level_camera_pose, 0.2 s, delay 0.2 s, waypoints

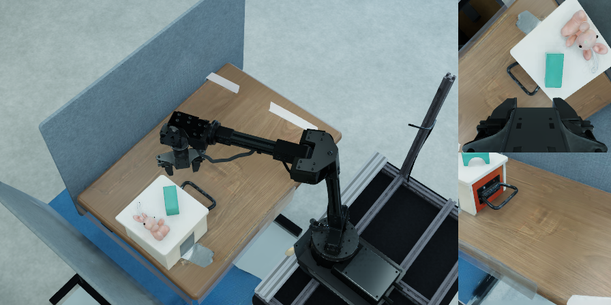R -98 1031 652, -1 100 -1, -99 -1 -17, 46. Camera 1238, 0 83 56, 100 0 0
R475758413499600499401499483046

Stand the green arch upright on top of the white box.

R477757415501600501401501484046
